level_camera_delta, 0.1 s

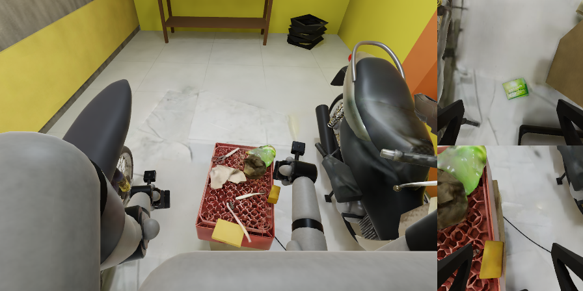R 267 659 489, 20 79 58, 96 -2 -30, 77. L -258 788 446, -6 89 44, 99 1 10, 89. Base. Camera 1443, 0 72 69, 100 0 0

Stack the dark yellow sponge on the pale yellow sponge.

R488505496499504505493 L499510501499500500500 B500500500
